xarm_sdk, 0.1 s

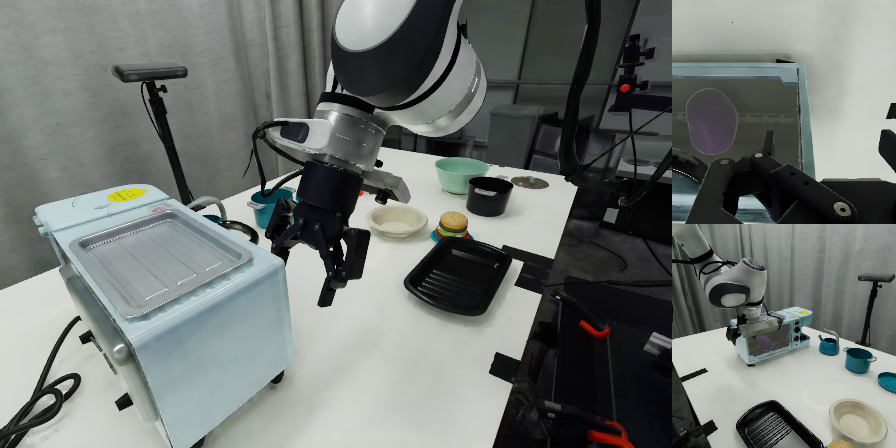R 519 247 155, 9 46 -88, -98 18 -1, 88. Camera 289 507 431, 48 -74 -46, -85 -53 -3
arm.set_servo_cartesian([518.7, 246.6, 154.9, -179.3, 27.8, -99.9])
arm.set_gripper_position(850)

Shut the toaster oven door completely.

arm.set_servo_cartesian([525.9, 251.1, 154.0, -179.7, 27.9, -100.3])
